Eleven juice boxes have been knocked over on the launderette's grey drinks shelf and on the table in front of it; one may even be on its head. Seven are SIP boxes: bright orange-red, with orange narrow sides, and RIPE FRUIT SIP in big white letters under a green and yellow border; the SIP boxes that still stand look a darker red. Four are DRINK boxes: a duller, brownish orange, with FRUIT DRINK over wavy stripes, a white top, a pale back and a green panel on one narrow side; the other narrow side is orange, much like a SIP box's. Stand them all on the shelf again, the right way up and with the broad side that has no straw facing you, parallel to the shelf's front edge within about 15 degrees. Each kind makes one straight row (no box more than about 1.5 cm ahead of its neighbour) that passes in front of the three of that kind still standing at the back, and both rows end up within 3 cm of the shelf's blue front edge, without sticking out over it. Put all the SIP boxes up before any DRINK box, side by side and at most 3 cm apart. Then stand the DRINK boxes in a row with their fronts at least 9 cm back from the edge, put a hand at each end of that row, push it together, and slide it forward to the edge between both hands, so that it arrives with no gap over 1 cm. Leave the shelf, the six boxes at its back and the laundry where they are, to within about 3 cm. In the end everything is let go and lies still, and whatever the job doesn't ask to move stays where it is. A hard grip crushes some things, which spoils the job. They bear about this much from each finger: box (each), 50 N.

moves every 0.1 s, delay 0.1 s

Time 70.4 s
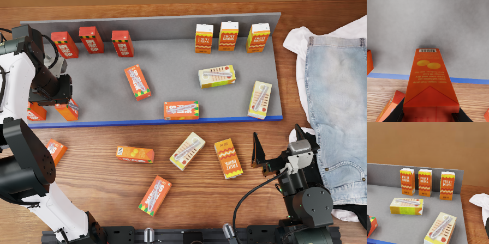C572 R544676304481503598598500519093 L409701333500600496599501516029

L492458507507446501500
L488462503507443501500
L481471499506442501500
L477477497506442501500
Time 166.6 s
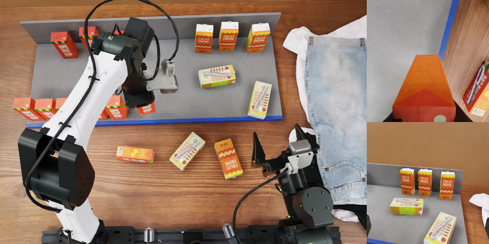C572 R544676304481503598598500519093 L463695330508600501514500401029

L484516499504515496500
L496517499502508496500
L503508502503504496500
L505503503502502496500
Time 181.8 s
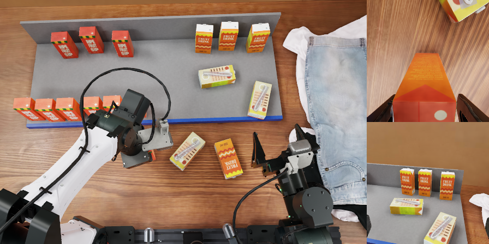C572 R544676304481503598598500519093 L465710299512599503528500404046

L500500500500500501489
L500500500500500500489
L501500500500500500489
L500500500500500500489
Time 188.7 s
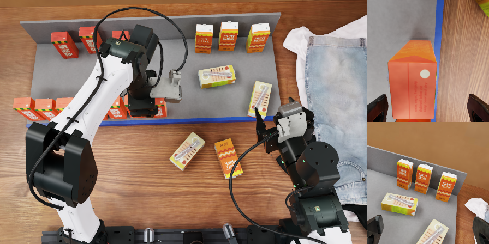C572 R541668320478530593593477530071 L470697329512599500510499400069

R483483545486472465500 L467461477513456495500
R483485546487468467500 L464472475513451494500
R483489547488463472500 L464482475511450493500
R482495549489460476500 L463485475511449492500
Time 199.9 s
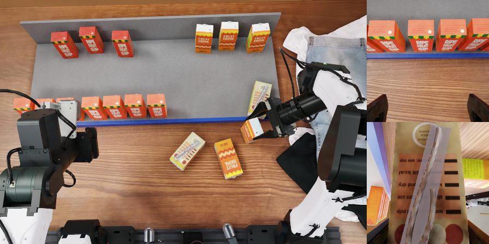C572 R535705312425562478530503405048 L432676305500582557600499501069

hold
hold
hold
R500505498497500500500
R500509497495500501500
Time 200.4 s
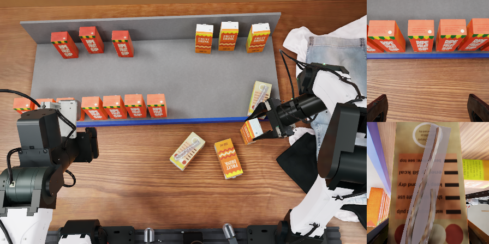C572 R535706312424562478530502405048 L432676305500582557600499501069

R500510497495500501500
R500511496495499500500
R501510496497497498518
R502510496498497496518
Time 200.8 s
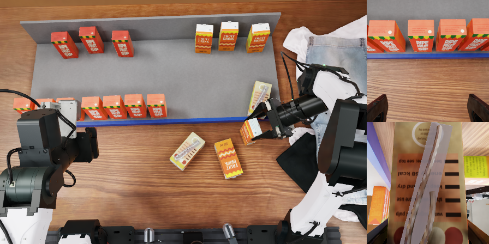C572 R535707312421557478526499403060 L432676305500582557600499501069

R503508496499496496511
R503506497500497496500
R503506497500497496500
R503506497500496496500
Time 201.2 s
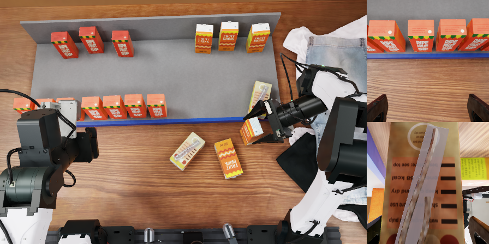C572 R535708312422558477527498404065 L432676305500582557600499501069

R506505497499494486520
R509503498498492476520
R512502501499491461509
R516498505503492449500
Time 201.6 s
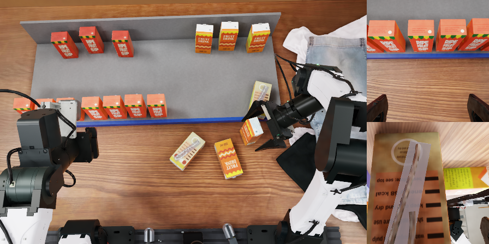C572 R536711309435569467534487407085 L432676305500582557600499501069

R518494508511495444500
R520492510517499443500
R519492510524504447500
R517494506529507452500
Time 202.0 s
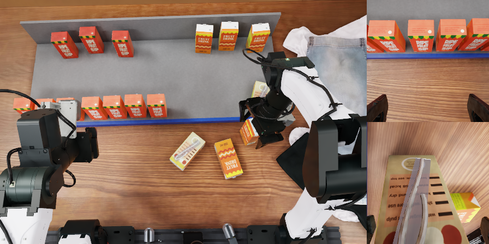C572 R536711312482596476535484408085 L432676305500582557600499501069

R512495502526507466500
R507493502522505478500
R508493503514504488500
R507492502508503493500
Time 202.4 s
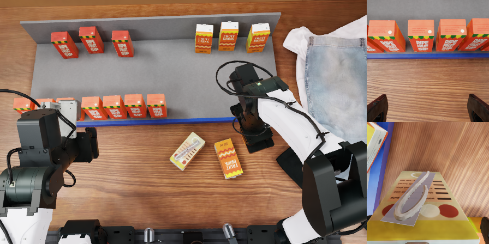C572 R536711311508600497531494405085 L432676305500582557600499501069

R507492503506503496494
R505492503505502497494
R503493502505501498489
R503493502504500498489
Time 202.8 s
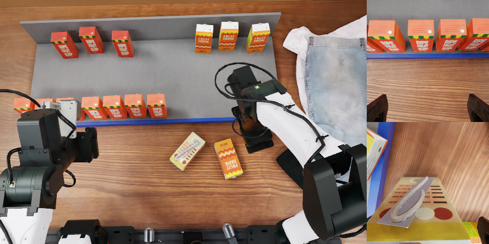C572 R537711312511599499528496404073 L432676305500582557600499501069

R502494502503500499489
R501496501502500499489
R500498501501500499489
R500499500501500500489
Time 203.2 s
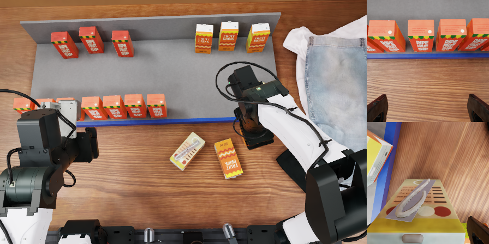C572 R538709312512599502528498404058 L432676305500582557600499501069

R500500500500500500489
R500500499500500500489
R500501499499500500489
R500501499499500500489
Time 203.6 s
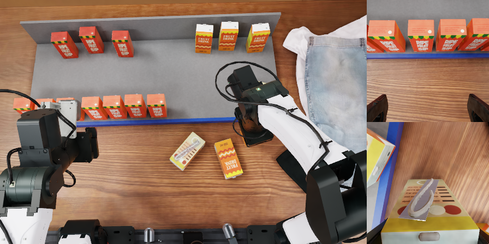C572 R538709312512599502528499404049 L432676305500582557600499501069

R500501500500500500494
R500501500500500500494
R500501499499500500494
R500501499499500500504
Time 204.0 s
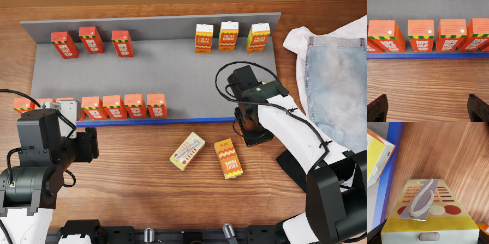C572 R538709312512599501528498404049 L432676305500582557600499501069

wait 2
R499496502501500500500
R498491505502500501500
R498481505502499501500
R498471505502498501500
R496450510503490502500
R493433515505481504500
R489434529505467505500
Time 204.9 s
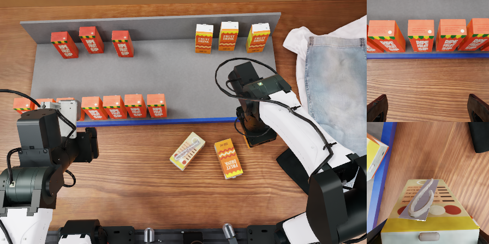C572 R538696312513599499537494407049 L432676305500582557600499501069

R486444539504457505500
R482466550502449504500
R481486556500445502500
R482500559499443501500
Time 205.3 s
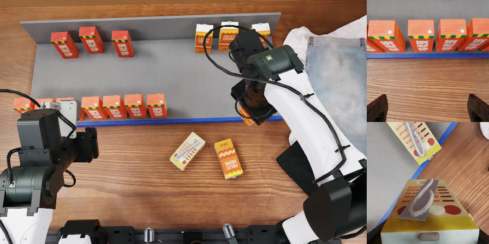C572 R532685325509599507570499429049 L432676305500582557600499501069

R482503559500443501500
R482506560502444501500
R482508559504445500500
R484516552504455500500
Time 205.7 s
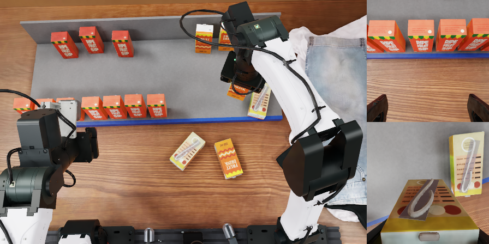C572 R526690344504599510598498479049 L432676305500582557600499501069

R486522547504465501500
R491525531502479502500
R496524519502489502500
R498516511502495503500
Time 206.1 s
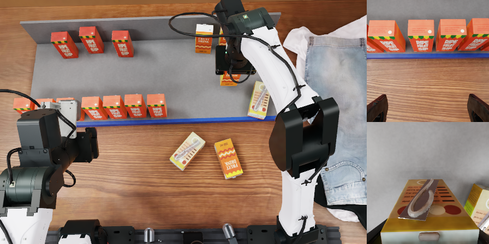C572 R524699353503599515600497500049 L432676305500582557600499501069

R500514504500497502500
R501509502499498502500
R501505503
R500503503
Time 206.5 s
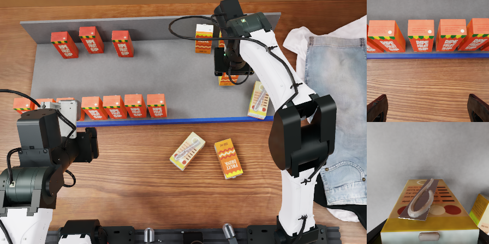C572 R524701353503599514600497501049 L432676305500582557600499501069

R501503503
R501503503
R501503502
R500503501
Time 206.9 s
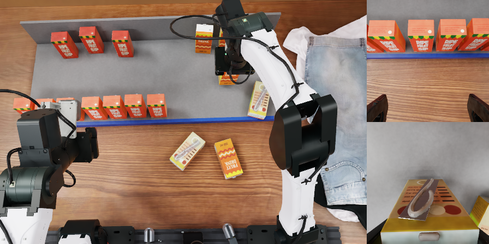C572 R524701354501599515600499501049 L432676305500582557600499501069

R498503500
R499503500
R499502500
hold
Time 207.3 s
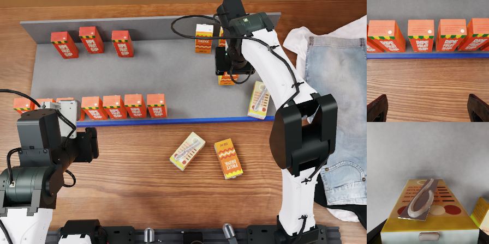C572 R524702354500599514600499502049 L432676305500582557600499501069

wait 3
R500504500499500499500
R500508500
R500509500498500499500
R500507499
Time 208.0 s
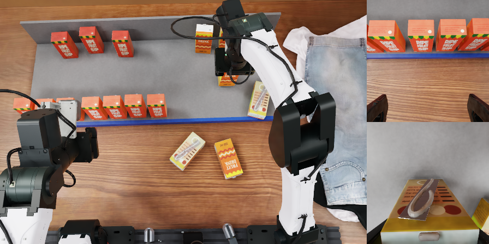C572 R524704354501599513600499502049 L432676305500582557600499501069

R500504499499500499514
R500502499499500499507
R501502499
hold
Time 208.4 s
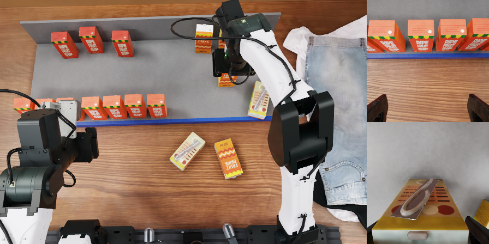C572 R524704354501599512600499502056 L432676305500582557600499501069

hold
hold
hold
R499493501501500500520
R498485503503500501520
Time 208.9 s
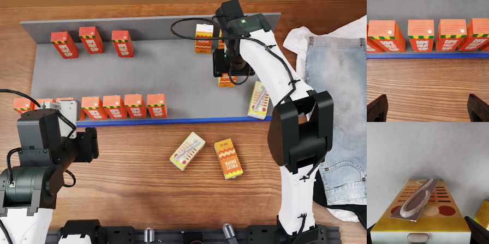C572 R524705354501599512600499502070 L432676305500582557600499501069

R498476503504500501509
R497468502504500501500
R500459499505500500500
R502452498506501500500
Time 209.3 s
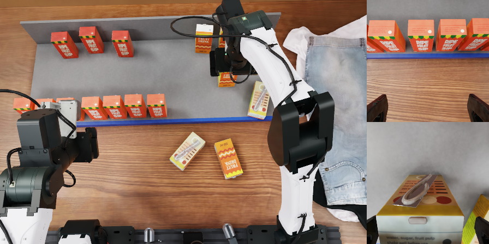C572 R524700352501600509600498502075 L432676305500582557600499501069

R510452490511504498500
R516450485517506496500
R525458474522508494500
R529470468524511494500
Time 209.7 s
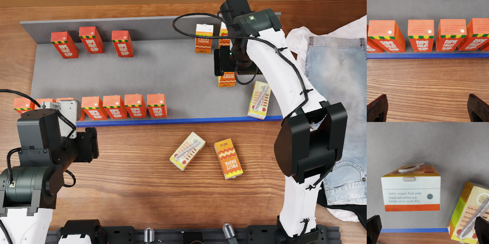C572 R528691349504598521600496499075 L432676305500582557600499501069

R533484461524513493500
R536492458524514494500
R535505460525515495500
R533515463526515496500
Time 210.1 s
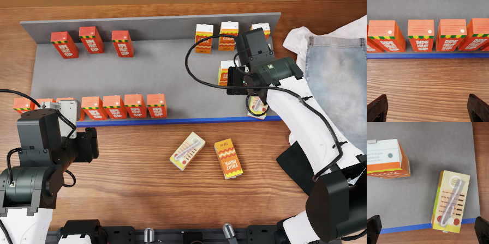C572 R538691336513586549599494485075 L432676305500582557600499501069

R525530470523514497500
R520540476521512499500
R513533483514509500500
R510523486508506500500
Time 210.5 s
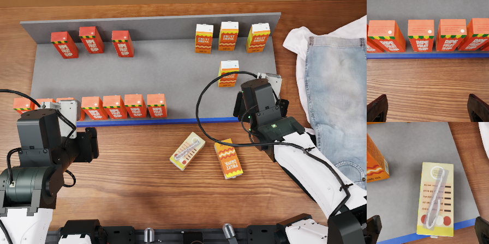C572 R543704329518575563597497476075 L432676305500582557600499501069

R505505495506504501500
R503498497505503500500
R502496497503503500500
R502495498503502500500
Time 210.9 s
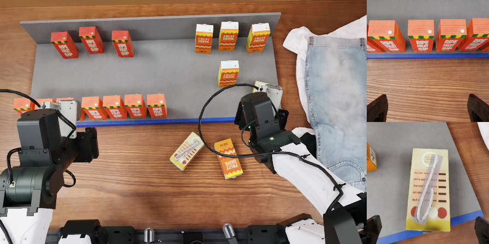C572 R544707329519573565597498475075 L432676305500582557600499501069

R502495498503502501500
R502495498503502501500
R502494499503502501500
R501494500503502500500
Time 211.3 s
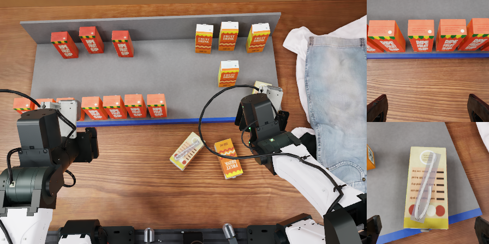C572 R544706328520572566596499473075 L432676305500582557600499501069

R500496500
hold
hold
hold
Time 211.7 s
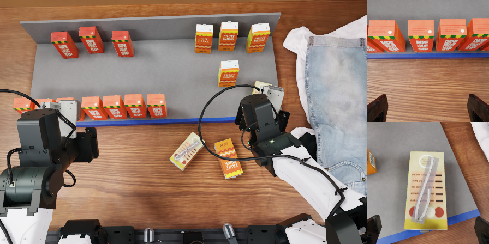C572 R544705328520571567596499472075 L432676305500582557600499501069

hold
R501504501499499500500
R502507501
R503516507498498500500
R504525512496497499500
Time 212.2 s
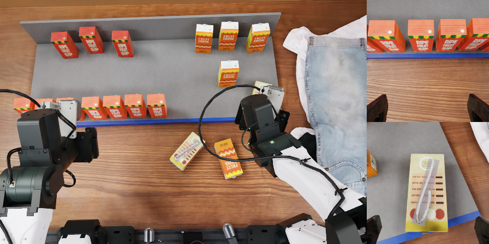C572 R544705329520569569596501472075 L432676305500582557600499501069

R505534515495497498500
R505537515495497498500
R504533513495497499500
R504530511495498499500
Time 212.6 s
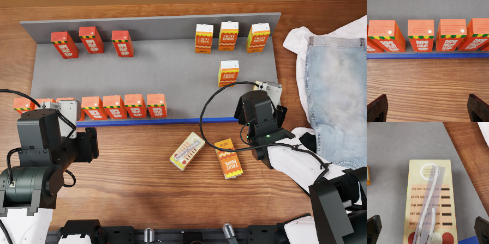C572 R545713335520569569596500472075 L432676305500582557600499501069

R503521508496498499500
R502515507497498500500
R501508507498498500494
R501507505498498500494
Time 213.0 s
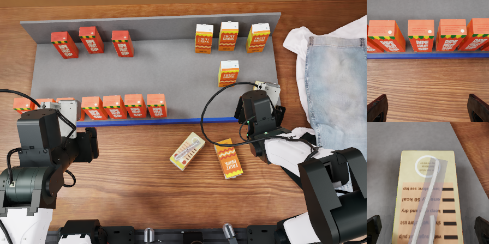C572 R546718337520570568596500471071 L432676305500582557600499501069

R500505505498498500489
R500505505498498500489
R500505504498498500489
R500505504498498500489
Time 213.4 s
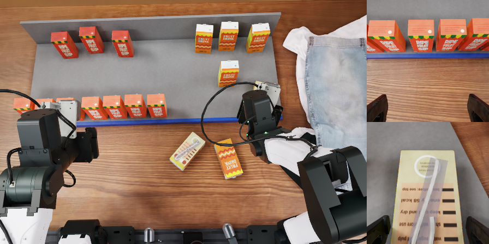C572 R546719337520571567596499472055 L432676305500582557600499501069

R499502505499498500489
R499499505500498500489
R500498504501500500489
R500499503501500500494
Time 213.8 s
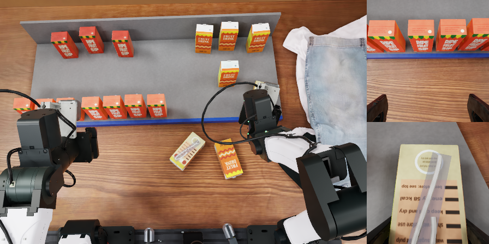C572 R546719337519572567596499474048 L432676305500582557600499501069

R500499503501500500494
R500499502500500500494
R500499501500500500504
hold
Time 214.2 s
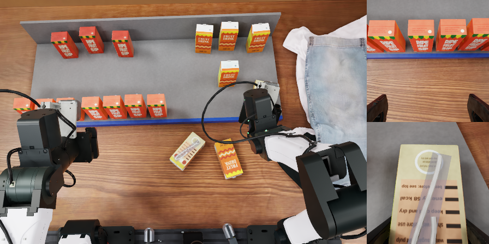C572 R546719338519572567596499474048 L432676305500582557600499501069

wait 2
R499493502502500500500
R498487504503500501500
R496478505502500503500
R494468506501500506500
R491459506495501514500
